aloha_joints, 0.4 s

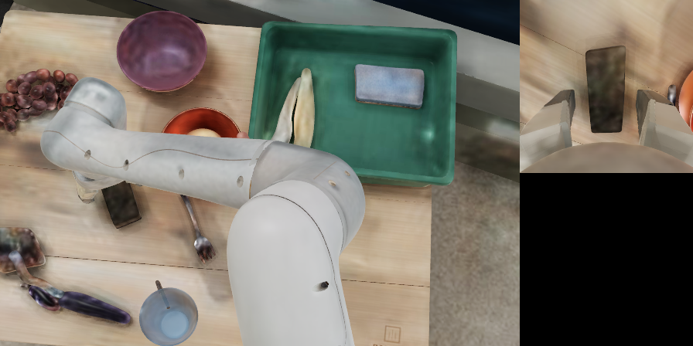R joints 18 62 58 67 -48 72 46, 580 232 37, 0 1 -100, 43 -90 -1, 80. Camera 217 -39 1242, 32 2 -95, 8 -100 0
[0.310, 1.081, 1.011, 1.178, -0.841, 1.259, 0.800, 0.63]

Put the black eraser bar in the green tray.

[0.319, 1.109, 1.002, 1.180, -0.862, 1.240, 0.808, 0.18]
